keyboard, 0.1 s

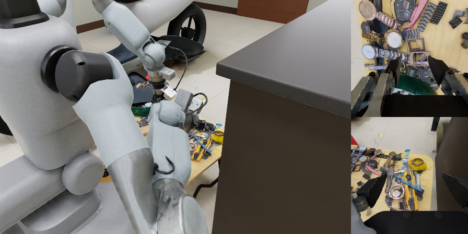R 100 595 829, 43 58 70, 84 2 -54, 92. L -53 702 1077, 13 99 10, -63 16 -76, 47. Camera 752, 0 56 83, 100 0 0

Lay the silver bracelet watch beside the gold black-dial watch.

L> d5 w6 e4 j1
